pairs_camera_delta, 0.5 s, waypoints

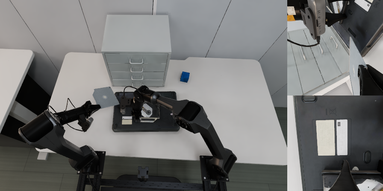R -50 92 998, -19 48 86, 0 -87 49, 49. L -240 63 912, 71 -24 67, -45 58 68, 1. Camera 980, 0 -46 -89

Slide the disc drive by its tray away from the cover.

R: position x=+78 y=-2 z=+4 rotation rx=+0.2 ry=+6.7 rz=-4.8 grip=+1 | L: position x=+73 y=+11 z=+7 rotation rx=-1.8 ry=+9.3 rz=+15.7 grip=-1
